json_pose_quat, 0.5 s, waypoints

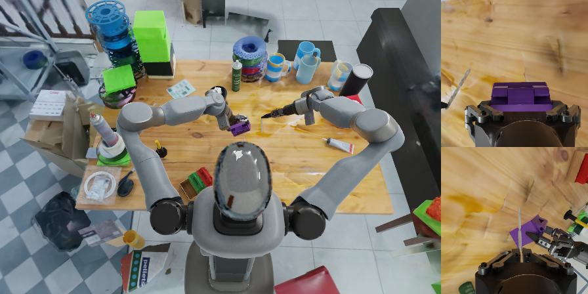R 561 -153 177, 16 75 -65, -53 62 58, 5. L 544 -43 104, 18 -44 -88, -13 87 -47, 94. Camera -190 39 1229, 48 2 -88, 2 -100 -1
{"right": {"position": [0.561, -0.153, 0.177], "rotation": [0.186, -0.221, 0.880, 0.377], "gripper": 0.005}, "left": {"position": [0.544, -0.043, 0.104], "rotation": [0.070, -0.084, 0.965, -0.237], "gripper": 0.094}}

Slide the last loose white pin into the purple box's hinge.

{"right": {"position": [0.642, -0.106, 0.224], "rotation": [0.257, 0.053, 0.824, 0.502], "gripper": 0.000}, "left": {"position": [0.567, 0.000, 0.130], "rotation": [0.034, -0.367, 0.902, -0.225], "gripper": 0.053}}
